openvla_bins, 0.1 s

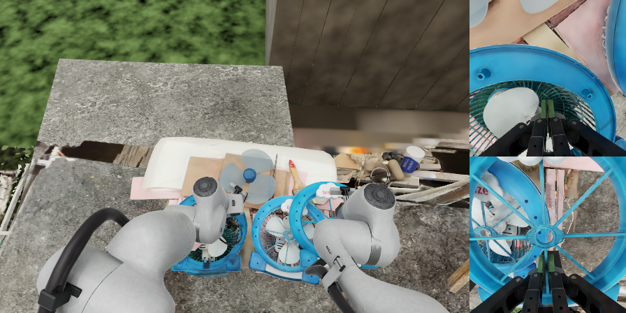R 324 256 965, 0 49 87, 100 1 -1, 5. L -32 255 1117, 14 50 85, 77 49 -41, 0. Camera 1209, 0 -49 -87

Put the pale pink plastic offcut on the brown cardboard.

128 128 128 128 128 128 1 123 130 123 126 118 127 98
